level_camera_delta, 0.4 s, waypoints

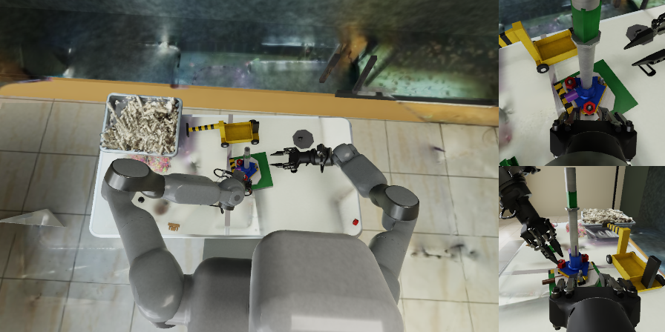R 117 1252 444, -90 43 7, 8 1 100, 44. L -3 1285 371, 15 87 47, 95 1 -32, 37. Camera 1388, 1 95 31, 100 -1 0

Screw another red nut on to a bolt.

R500500500500500500501 L499509501500502500496
